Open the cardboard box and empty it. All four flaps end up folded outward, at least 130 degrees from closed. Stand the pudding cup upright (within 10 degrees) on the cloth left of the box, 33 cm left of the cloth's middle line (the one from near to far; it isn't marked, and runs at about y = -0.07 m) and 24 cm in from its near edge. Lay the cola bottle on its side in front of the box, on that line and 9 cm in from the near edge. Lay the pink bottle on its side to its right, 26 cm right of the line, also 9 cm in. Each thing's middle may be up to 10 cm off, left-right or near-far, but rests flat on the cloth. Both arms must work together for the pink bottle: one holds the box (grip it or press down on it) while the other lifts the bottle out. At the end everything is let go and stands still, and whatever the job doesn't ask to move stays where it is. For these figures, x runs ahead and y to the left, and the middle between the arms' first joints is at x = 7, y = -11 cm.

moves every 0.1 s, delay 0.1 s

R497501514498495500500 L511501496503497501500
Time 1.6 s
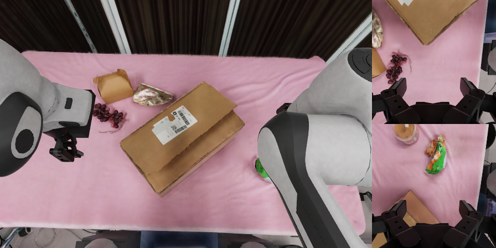C569 R564644296501600498499498400085e560556180 L440640298502600500499500400085e435558179

R494502529497491499500 L522501492507493503500
R493502533496489499500 L526502491508492503500
R491504542495487498500 L533504486510491503500
R491506547494485498500 L535505483511489503500
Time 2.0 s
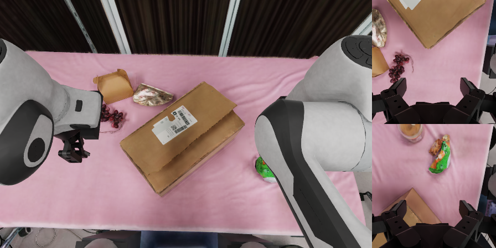C569 R562643302501600496507496400085e561554188 L446639298499600505504505400085e436560175

R491506552494483497500 L537506481512488503500
R494506542495487498500 L527506484510490502500
R494506543495487498500 L527506484511490502500
R494505545495485497500 L528506485511489502500
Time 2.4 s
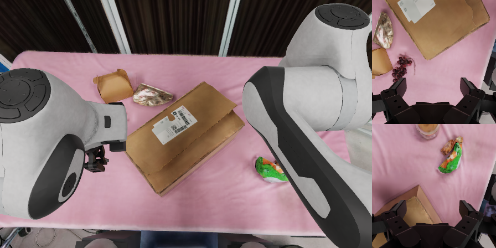C569 R560644313503600492518491402085e561550202 L455639294494599513512514402085e437564168

R493504549494483497500 L533507484512488503500
R494503539495487497500 L526507486510490503500
R494504539494487497500 L526506486511490503500
R494503540493485497500 L527506486511489502500
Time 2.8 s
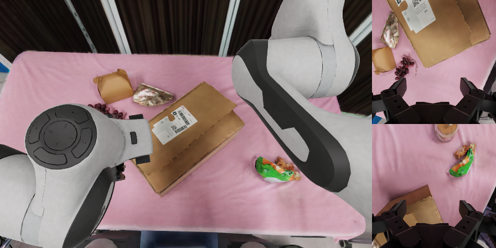C569 R557645325506599490530489405085e561549216 L464639291489597522520524405085e438570162

R493502544492483497500 L531506485512488502500
R495502536494487497500 L524506488510490502500
R494503538493487497500 L524506488510490502500
R494503540493486497500 L526506488511489502500
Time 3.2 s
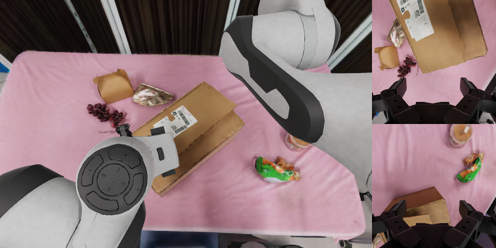C569 R554646337509599486543484411085e560551231 L473640287482593531528535411085e439575156

R493502546492484497500 L531507486512488502500
R495502537494487497500 L525506489510491502500
R495503539494487497500 L530505489511489503500
R495504540493486497500 L535504490513487503500
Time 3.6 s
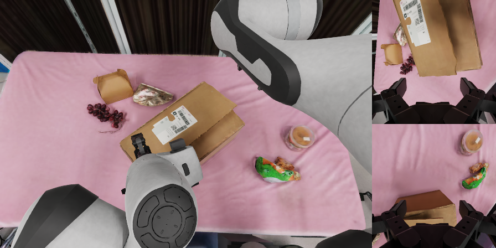C569 R552646347512598484552480417085e558554242 L481641284476589538534544417085e441578154

R495502535494487497500 L533504492511488502500
R497502526495491498500 L531508502511488503500
R499501515496494498500 L525511510510488503500
R502500506497496498500 L522513515510488502500e545504506
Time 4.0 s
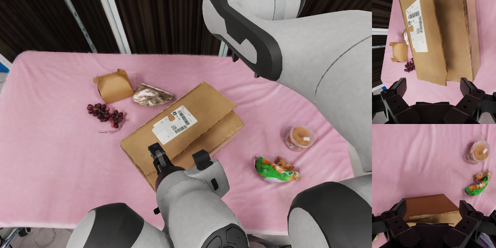C569 R550648356514597481560477423085e557558252 L490642282469583546539556427085e446581152

R503498502498497498500 L520515515507489501500e542502509
R503498500498497498500 L518514514505491501500
R503498499498498498500 L515512512504493500500
R502499499 L513511510503494499500
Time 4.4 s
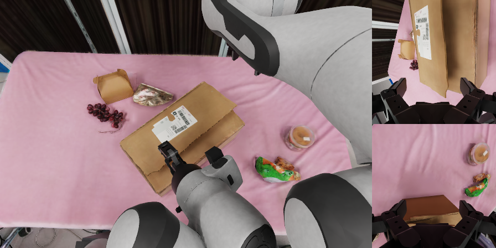C569 R550647357516597480561475425085e557559254 L495645286461577551544564437085e457583153

L512511508502495499500
L511511508502495499500
L510511508502496499500
L510511508502496499500
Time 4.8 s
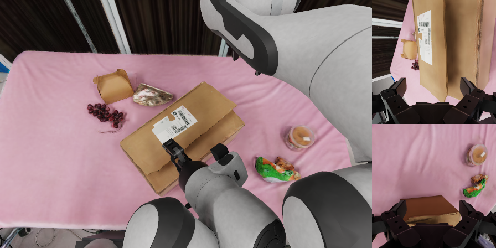C569 R551647357517596480562474426085e557560254 L497647288458575552545566440085e461583154

L508510506501496499500
L507508504500497498500
L506507503
L505506502
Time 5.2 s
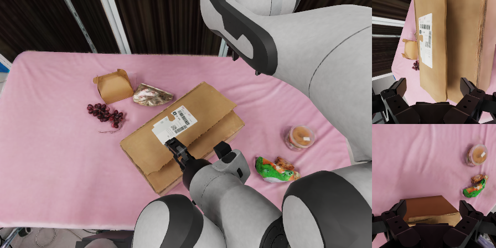C569 R551647357517596479562474426085e557560254 L498648290457573552546568443085e464584155

L504506501
L504506501
L504506501
L503505501
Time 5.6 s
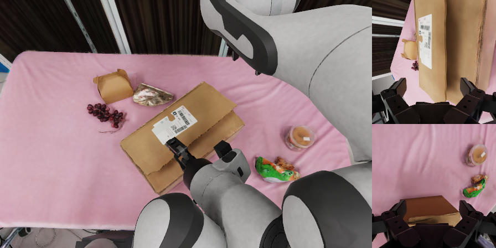C569 R551647357517596479562474426085e557560254 L499648290457574552547567443085e465583156

L502503500
hold
hold
hold
